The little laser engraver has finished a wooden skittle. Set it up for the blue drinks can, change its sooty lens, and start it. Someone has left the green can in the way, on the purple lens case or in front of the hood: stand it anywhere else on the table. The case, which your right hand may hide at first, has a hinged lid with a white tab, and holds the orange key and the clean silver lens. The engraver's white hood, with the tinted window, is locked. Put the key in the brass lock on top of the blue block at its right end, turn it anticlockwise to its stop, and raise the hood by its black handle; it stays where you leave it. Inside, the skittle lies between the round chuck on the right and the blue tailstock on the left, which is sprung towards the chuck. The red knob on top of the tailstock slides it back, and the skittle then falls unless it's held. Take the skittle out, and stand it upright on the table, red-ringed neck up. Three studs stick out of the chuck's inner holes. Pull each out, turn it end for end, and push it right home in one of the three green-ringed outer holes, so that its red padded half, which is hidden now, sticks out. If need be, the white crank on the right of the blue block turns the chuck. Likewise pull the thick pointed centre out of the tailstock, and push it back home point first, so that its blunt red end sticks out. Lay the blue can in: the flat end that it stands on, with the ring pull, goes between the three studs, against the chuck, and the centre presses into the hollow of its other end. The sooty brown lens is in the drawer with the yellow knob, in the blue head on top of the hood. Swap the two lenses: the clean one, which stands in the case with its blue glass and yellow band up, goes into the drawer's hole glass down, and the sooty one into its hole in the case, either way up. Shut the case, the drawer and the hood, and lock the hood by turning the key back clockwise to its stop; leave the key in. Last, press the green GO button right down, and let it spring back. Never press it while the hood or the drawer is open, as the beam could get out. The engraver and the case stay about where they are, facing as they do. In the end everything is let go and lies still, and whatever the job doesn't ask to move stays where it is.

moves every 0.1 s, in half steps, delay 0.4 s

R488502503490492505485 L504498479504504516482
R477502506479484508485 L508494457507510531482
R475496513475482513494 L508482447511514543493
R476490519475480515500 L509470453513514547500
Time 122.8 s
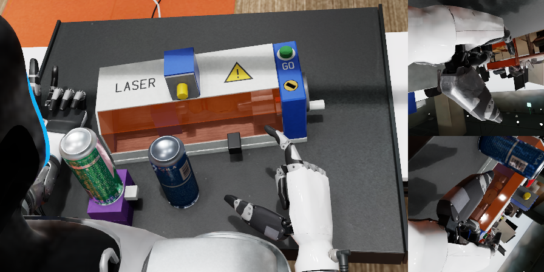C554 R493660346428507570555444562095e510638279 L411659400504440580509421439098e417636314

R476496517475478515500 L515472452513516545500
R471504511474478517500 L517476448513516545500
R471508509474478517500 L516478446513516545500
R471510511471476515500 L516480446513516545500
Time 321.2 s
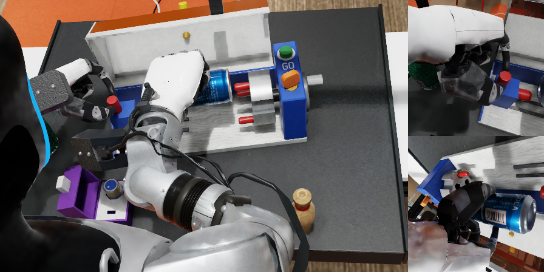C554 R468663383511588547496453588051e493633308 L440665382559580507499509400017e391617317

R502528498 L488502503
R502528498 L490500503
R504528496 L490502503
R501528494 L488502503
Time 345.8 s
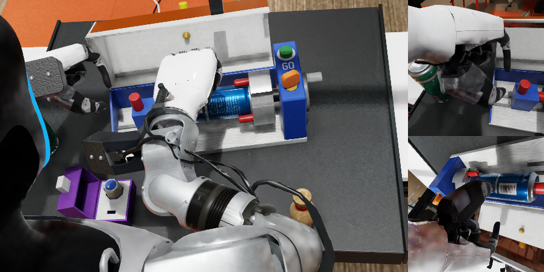C554 R472655380509585551495449586059e500633306 L439655378545589501484510402031e387609318

R522436552522504502500 L482488482506522521500
R528448559522504502500 L482488484506520519500
R541478564518506502500 L482490482506520519500
R552498569520506502500 L480492478506520521500
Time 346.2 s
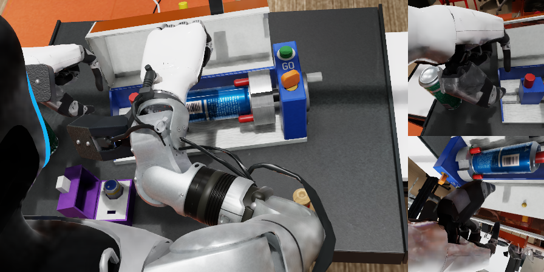C554 R471642383508579561494439579059e501631309 L436653374535593498471510405031e385604317

R558510570519508504500 L482492480506520521500
R551526567515506505500 L479492476506522521500
R549536563511506505500 L477494474506522521500
R542532552508504503500 L478494478506520519500
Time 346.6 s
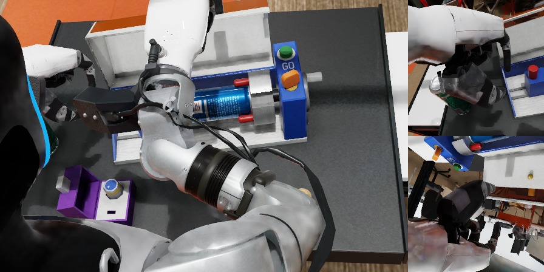C554 R476636394510569572494428570059e500629312 L433651370524597497457508410031e383601315

R529528545504504504500 L479494476506520519500
R516526539 L475494474506518519500
R516524535 L475496474506518517500
R512520521 L484498484505512512500
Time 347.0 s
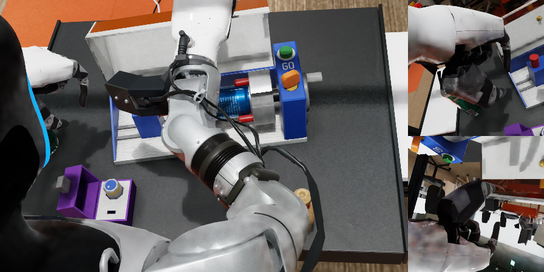C554 R482640405510563577496423563059e497628313 L430650366512599498445505417031e381597312

R515512510 L484502486503510510500
R511504505 L483500488503508510500
R504498504 L481500488503508510500
R504496504 L483502488503506510500
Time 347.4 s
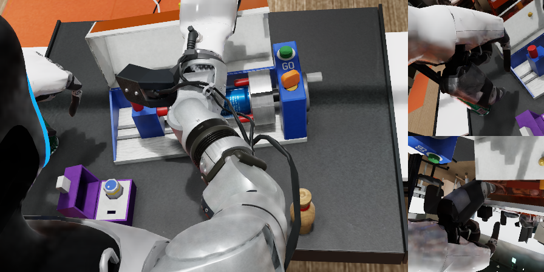C554 R483644411510562578497422563060e493625317 L427649361502600501435502424031e380594309

R502496502 L485502488503506510500
R504496502 L485502488503506510500
R502496502 L485502490501506508500
R502496502 L487504495
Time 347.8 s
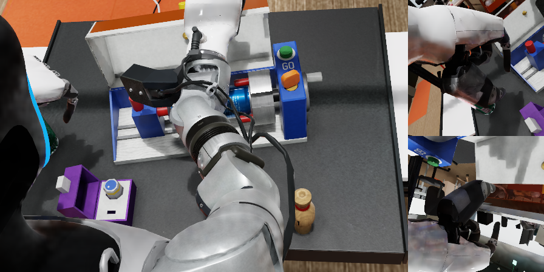C554 R484645411510563577497423563060e492625317 L425648359497600503431500428031e379592307

R504496502 L490504499
L490504501
L490504501
L490504503
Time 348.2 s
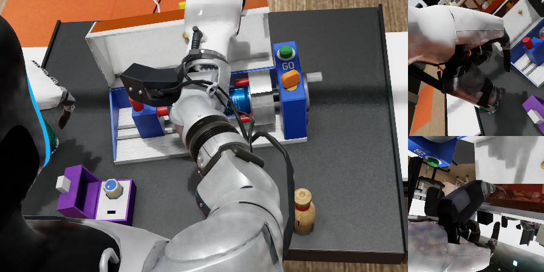C554 R484644411510563577498422563060e492624317 L424648357493600504427498431031e379590306

L490502503
L492502503
L494502503
L496500502
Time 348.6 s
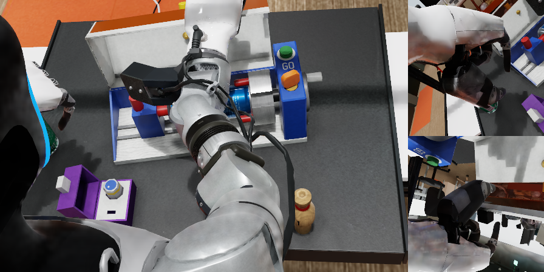C554 R484644411510562577498422563060e492624318 L424648357493600504427497432031e379590305

hold
hold
hold
R499514494500500500487
